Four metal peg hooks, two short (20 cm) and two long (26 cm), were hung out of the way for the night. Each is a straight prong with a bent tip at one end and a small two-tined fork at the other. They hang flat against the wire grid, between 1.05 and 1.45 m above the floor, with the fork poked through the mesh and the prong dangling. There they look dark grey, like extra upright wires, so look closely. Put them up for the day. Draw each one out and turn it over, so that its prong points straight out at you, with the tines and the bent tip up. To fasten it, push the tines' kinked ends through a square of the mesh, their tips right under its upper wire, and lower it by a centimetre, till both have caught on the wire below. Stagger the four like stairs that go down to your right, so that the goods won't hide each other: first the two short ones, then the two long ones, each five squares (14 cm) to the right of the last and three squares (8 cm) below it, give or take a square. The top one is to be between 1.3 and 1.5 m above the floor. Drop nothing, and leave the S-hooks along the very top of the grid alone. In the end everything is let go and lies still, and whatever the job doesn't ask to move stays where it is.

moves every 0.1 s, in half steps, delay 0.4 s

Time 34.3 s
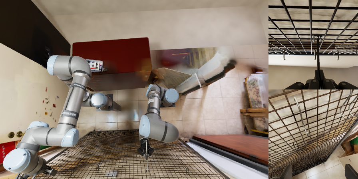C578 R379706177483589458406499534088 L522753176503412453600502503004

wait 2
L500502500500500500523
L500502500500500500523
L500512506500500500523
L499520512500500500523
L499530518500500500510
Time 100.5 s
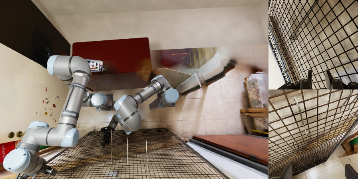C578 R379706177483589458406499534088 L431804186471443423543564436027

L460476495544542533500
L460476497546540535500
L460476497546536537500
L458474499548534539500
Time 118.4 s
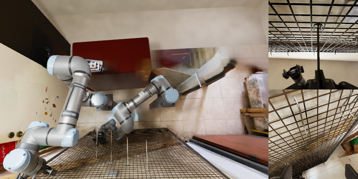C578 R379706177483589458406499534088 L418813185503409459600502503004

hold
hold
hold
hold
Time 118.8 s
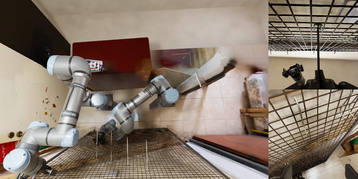C578 R379706177483589458406499534088 L418814185503408460600503503004

hold
L500500500500500498523
L500502502500500498523
L500510506500500498523
L499518508500500500523
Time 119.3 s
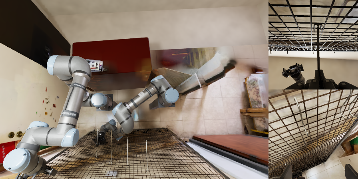C578 R379706177483589458406499534088 L418814185503408460600503503004

L499520508500500500509
L499526512500500500526
L499524512500500500526
L499524512500500500526
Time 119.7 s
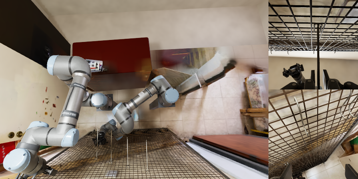C578 R379706177483589458406499534088 L418814186503408460600502503022

L499524512500500500526
L499522512500500500512
L499520510
L499514508
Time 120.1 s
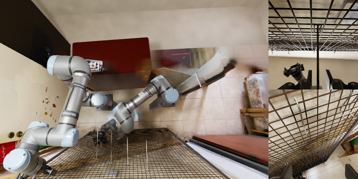C578 R379706177483589458406499534088 L418817187503408460600502503034

L499514508500498502518
L500512506500498502517
L500512506500500502517
L500512506500500500517
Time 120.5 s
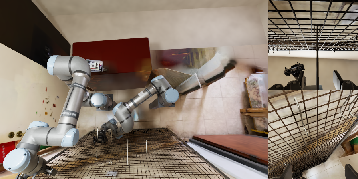C578 R379706177483589458406499534088 L418820188502408460600502502053

L500512506
L500510506
L500510506
L500508506
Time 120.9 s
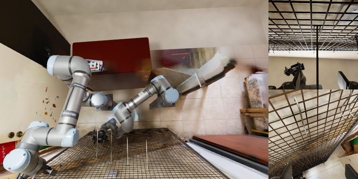C578 R379706177483589458406499534088 L418821189503408460600502503069

L500508506
L500506506
L500506506
L500506506
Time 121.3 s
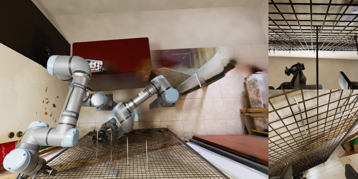C578 R379706177483589458406499534088 L418823189503409460600502503071

L500506506
L500508506
L500508506
L500508506
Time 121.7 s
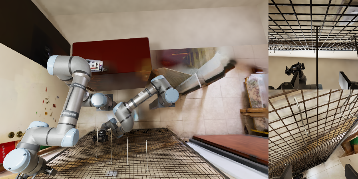C578 R379706177483589458406499534088 L418824189503409460600502503071

L500506504
L500504504
hold
hold
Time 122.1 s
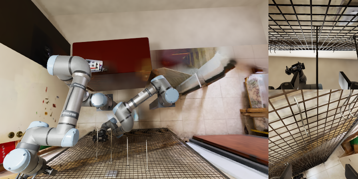C578 R379706177483589458406499534088 L418825190502408460600502503071

hold
hold
hold
hold
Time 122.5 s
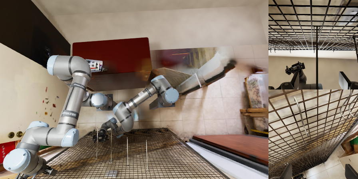C578 R379706177483589458406499534088 L418825190503408460600502503071

hold
hold
hold
hold
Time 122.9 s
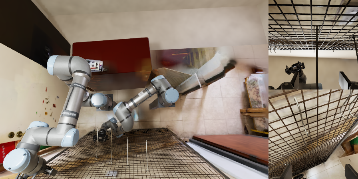C578 R379706177483589458406499534088 L418825191503408460600502503071

hold
hold
hold
hold
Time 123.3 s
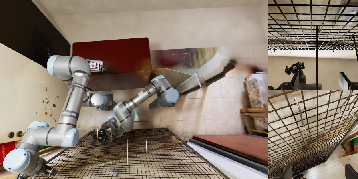C578 R379706177483589458406499534088 L418825191503408460600502503071

hold
hold
hold
hold
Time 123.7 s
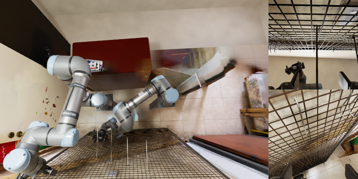C578 R379706177483589458406499534088 L418825191503408460600502503071

done
